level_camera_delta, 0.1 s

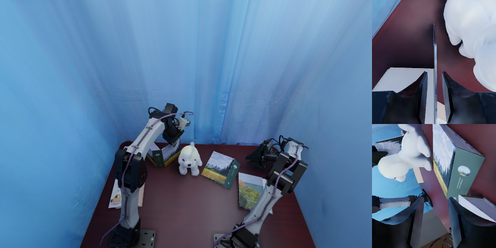R 336 780 469, -81 45 38, 39 89 -23, 36. L -80 720 539, 28 93 26, 68 0 -73, 22. Camera 881, -1 72 69, 100 1 0

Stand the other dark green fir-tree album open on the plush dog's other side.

R500500500500500500501 L498479496500500499507
